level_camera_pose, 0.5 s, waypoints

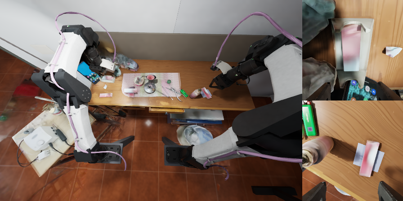R 356 422 239, -10 98 14, 82 0 57, 51. L -328 484 365, -14 99 -1, -7 -2 -100, 44. Camera 579, 0 95 31, 100 0 0
R589606310490598514582500557051 L418621341486599499493498400044

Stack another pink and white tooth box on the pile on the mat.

R601612308493599512588501547052
